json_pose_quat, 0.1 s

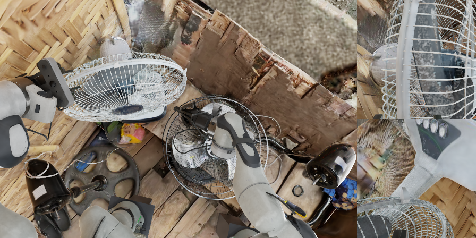R 540 167 251, 25 90 -36, -78 -4 -63, 0. L 486 473 661, 47 -18 -86, -77 -56 -31, 46. Camera 330 120 1469, 14 3 -99, 22 -98 0
{"right": {"position": [0.540, 0.167, 0.251], "rotation": [0.542, -0.704, 0.430, 0.157], "gripper": 0.000}, "left": {"position": [0.486, 0.473, 0.661], "rotation": [0.037, -0.843, 0.470, -0.260], "gripper": 0.046}}

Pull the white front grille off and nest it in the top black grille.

{"right": {"position": [0.542, 0.180, 0.219], "rotation": [0.519, -0.689, 0.471, 0.182], "gripper": 0.001}, "left": {"position": [0.490, 0.471, 0.663], "rotation": [0.033, -0.845, 0.471, -0.249], "gripper": 0.047}}
